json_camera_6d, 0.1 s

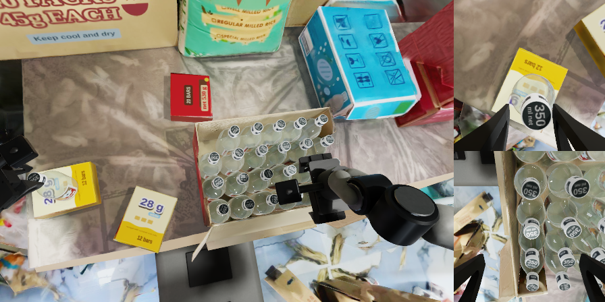R 183 91 596, -17 28 95, -17 -95 25, 89. L -409 56 557, 17 0 99, 63 77 -11, 40. Camera 822, 17 -27 -95
{"right": {"position": [0.183, 0.091, 0.596], "rotation": [-0.971, 0.118, -0.208, -0.170, -0.954, 0.248], "gripper": 0.089}, "left": {"position": [-0.409, 0.056, 0.557], "rotation": [0.758, -0.638, -0.135, 0.629, 0.770, -0.105], "gripper": 0.040}}

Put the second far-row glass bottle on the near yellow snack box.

{"right": {"position": [0.183, 0.091, 0.596], "rotation": [-0.971, 0.118, -0.208, -0.170, -0.954, 0.248], "gripper": 0.089}, "left": {"position": [-0.404, 0.054, 0.540], "rotation": [0.756, -0.642, -0.126, 0.631, 0.767, -0.118], "gripper": 0.041}}
